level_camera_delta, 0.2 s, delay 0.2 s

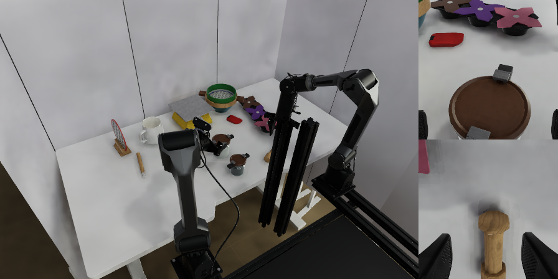R 283 782 929, -8 99 -11, 84 1 -54, 49. L 23 750 860, 59 42 69, 76 0 -65, 88. Camera 848, 0 66 75, 100 0 0

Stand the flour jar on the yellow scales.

R505500496499501499501 L500500500500500500501
